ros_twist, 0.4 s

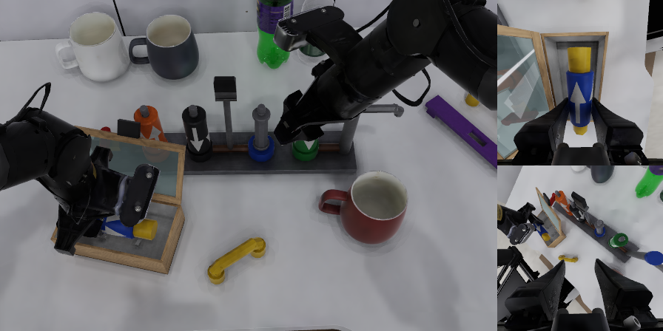R 327 -59 221, 11 47 -88, 65 -70 -29, 49. L 266 215 76, 7 5 -100, -98 20 -5, 36. Camera -23 -13 719, 50 3 -86, 2 -100 -2

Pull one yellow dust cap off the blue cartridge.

right_twist: {linear: {x: 0.000, y: 0.000, z: 0.000}, angular: {x: 0.00, y: 0.00, z: 0.00}}
right_gripper: {position: 0.050}
left_twist: {linear: {x: 0.002, y: 0.000, z: 0.000}, angular: {x: 0.01, y: 0.00, z: -0.01}}
left_gripper: {position: 0.022}
